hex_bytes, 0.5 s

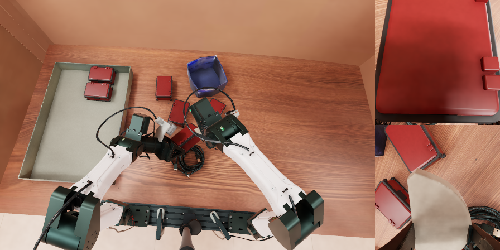R 87 724 235, 2 94 35, 41 31 -86, 45. L -30 785 182, 80 60 5, 51 -64 -57, 72. Camera 893, 1 94 33, 100 -1 0

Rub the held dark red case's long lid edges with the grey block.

63D82A79A83479C6D3FFF82A8338007AF824778AAB
